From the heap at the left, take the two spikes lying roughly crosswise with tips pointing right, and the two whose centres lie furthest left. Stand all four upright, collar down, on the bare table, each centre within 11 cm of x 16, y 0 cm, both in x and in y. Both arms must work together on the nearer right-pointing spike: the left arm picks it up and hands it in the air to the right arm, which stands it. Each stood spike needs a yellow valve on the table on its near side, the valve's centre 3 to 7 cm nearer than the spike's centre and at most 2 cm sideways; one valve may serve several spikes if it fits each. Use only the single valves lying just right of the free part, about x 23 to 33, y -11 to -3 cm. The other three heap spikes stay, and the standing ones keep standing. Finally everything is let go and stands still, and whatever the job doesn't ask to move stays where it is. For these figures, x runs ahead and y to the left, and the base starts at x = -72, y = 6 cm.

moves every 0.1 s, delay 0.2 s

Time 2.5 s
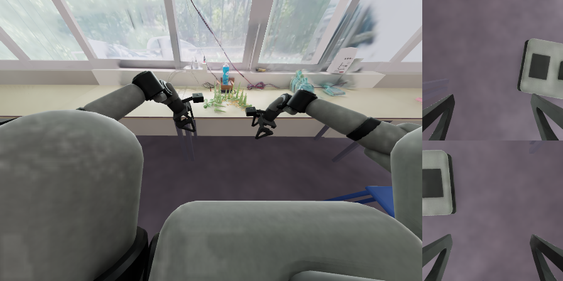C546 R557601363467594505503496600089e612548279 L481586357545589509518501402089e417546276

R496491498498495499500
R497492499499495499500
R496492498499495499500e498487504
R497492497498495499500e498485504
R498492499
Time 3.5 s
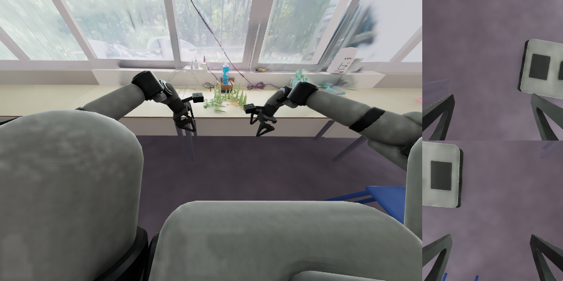C546 R555596361469595498491499600089e611543282 L481586357546589509518501402089e417546277

hold
B505500501
B510499501
B515499500
B518498500
B518498500
B518497500
B518497500
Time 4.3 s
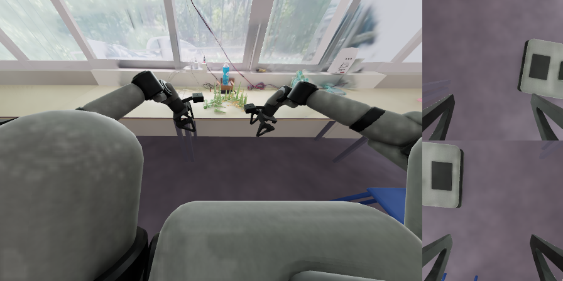C545 R552597364469595498491499600089e608543284 L478586361546588509518501402089e414546279

B519497500
B519497500
B519497500
B519497500
B519497500
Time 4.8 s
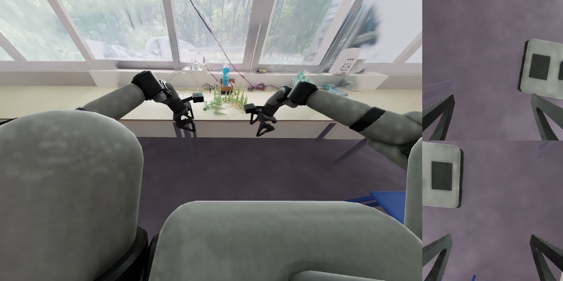C546 R555597362469595498491499600089e611544283 L482587359546588509518501402089e418547277

B518497500
B518497500
B518497500
B519497500
B519497500
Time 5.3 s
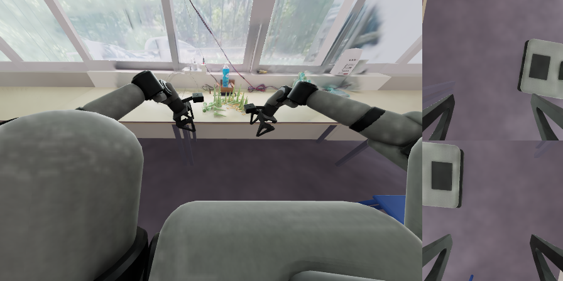C545 R553590365468595498491499600089e608537285 L479580362546588509517501402089e415539281

B519497500
B519497500
B518497500
B518497500
B518497500
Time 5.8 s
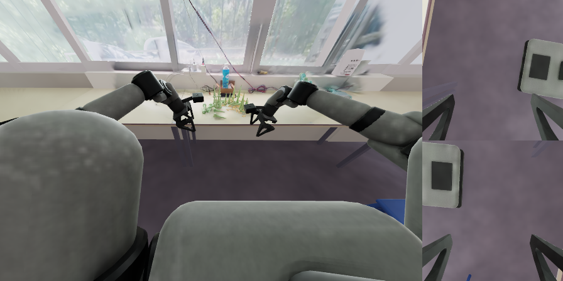C545 R550598366469595498491499600089e606545286 L477588363546588509518501402089e413547282

B519497500
B519497501
B519497500
B519497500
B518497500
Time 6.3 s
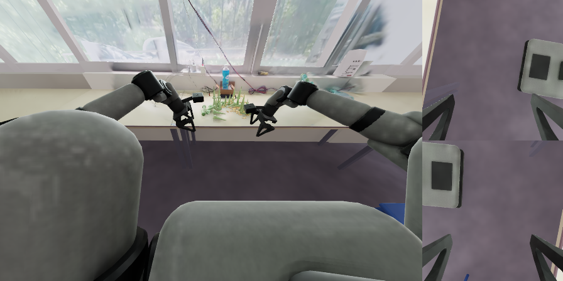C545 R551594365469595497489499599089e608541286 L478584360546588510519501402089e414544278

B518497500
B518497500
B519497500
B519497500
B519497500
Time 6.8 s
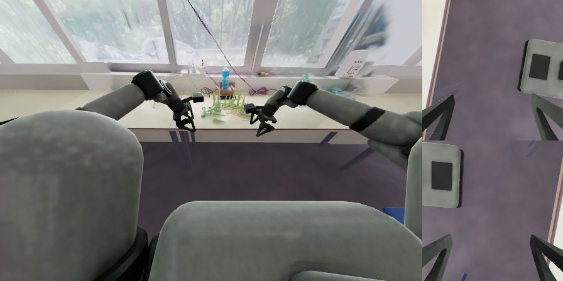C546 R555595364468595498491499600089e611542284 L482585361546588509517501402089e417544281

B519497500
B519497500
B519497500
B519497500
B518497500
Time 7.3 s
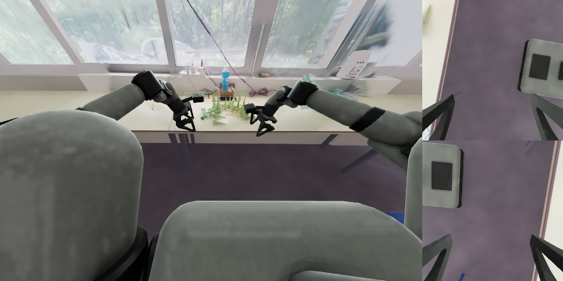C545 R553598363468595498491499600089e608545283 L479588360546588509517501402089e415548280

B518497500
B518497500
B518497500
B519497500
B519497500
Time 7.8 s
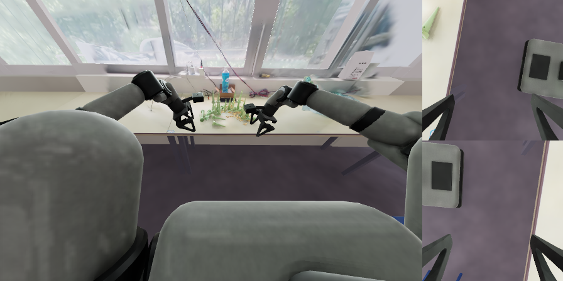C545 R552596365468595498493499600089e606543284 L478586363546588508516501401089e413545283

B519497500
B519497500
B519497500
B519497500
B518497500
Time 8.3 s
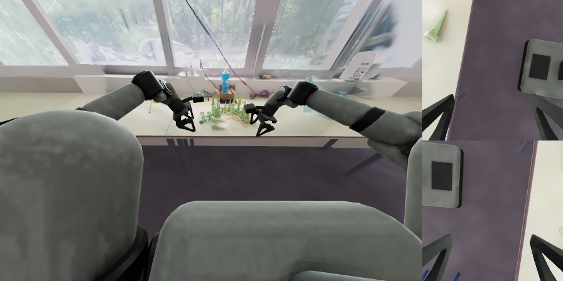C546 R550593363468595498491499600089e606540283 L477583360546588509518501402089e412543279

B518497500
B518497500
B519497500
B519497500
B519497500
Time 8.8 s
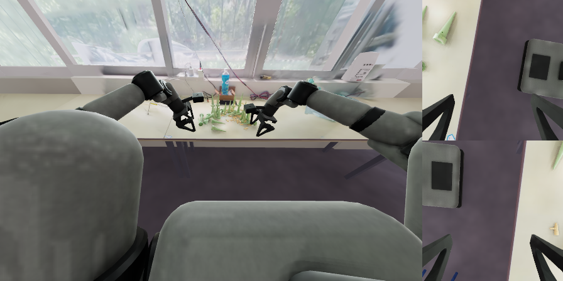C546 R555597361468595498493499600089e609543281 L481586360546588508516501401089e415546280

B519497500
B518497500
B518497500
B518497500
B519497500
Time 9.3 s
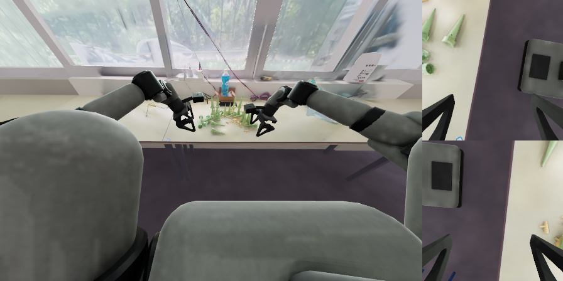C545 R554593363469595498491499600089e610540283 L480583359546588509518501402089e416543278

B519497500
B519497500
B519497500
B519497501
B518497500
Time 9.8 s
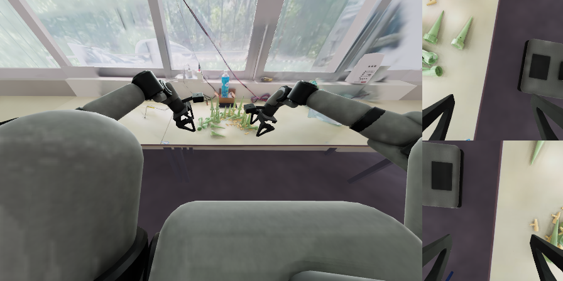C545 R554593365468595498492499600089e609540285 L481583362546588509517501401089e416543281

B518497500
B518497500
B519497500
B519497500
B519497500
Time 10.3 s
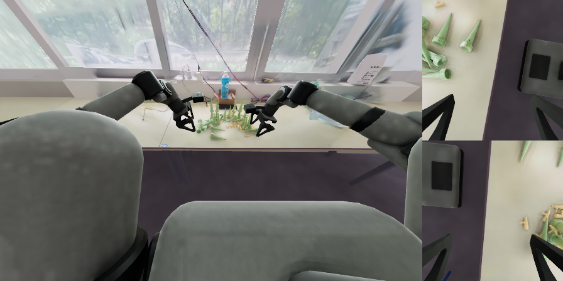C545 R555593364468595498491499600089e611540284 L482583361546588509517501401089e417543280

B519497500
B519497500
B518497500
B518497500
B518497500
